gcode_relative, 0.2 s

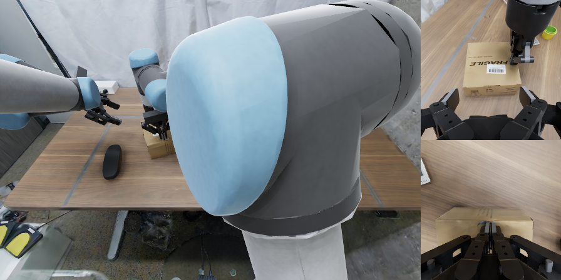R 532 201 107, 0 0 -100, -38 92 0, 1. L 551 344 192, 25 -66 -71, -93 -36 0, 85. Camera 10 24 622, 69 0 -72, -1 -100 -1

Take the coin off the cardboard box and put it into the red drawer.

T1 G91 G1 X-0.2 Y-0.4 Z2.4 A0.0 B0.0 C0.0 S0.2
